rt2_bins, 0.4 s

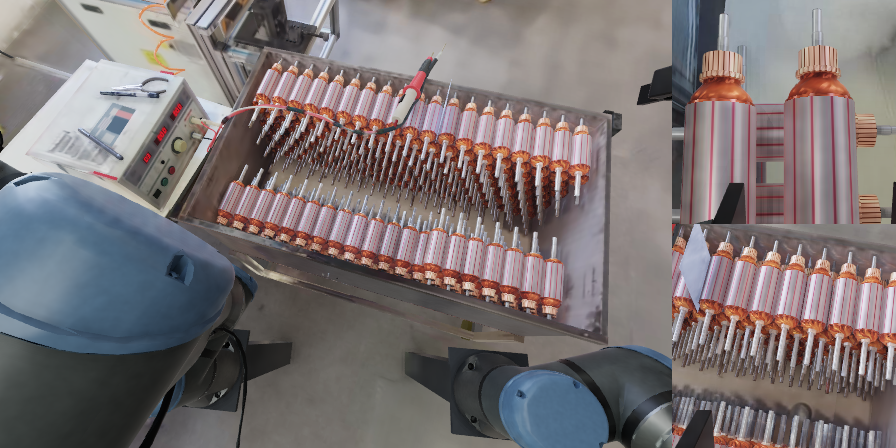R 373 -375 484, 51 -2 -86, -3 -100 1, 88. L 266 606 191, 9 38 -92, 97 -25 0, 66. Camera 82 -8 793, 34 7 -94, 8 -100 -4

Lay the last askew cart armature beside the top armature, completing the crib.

0 128 128 128 128 128 128 0 107 107 173 106 134 128 0
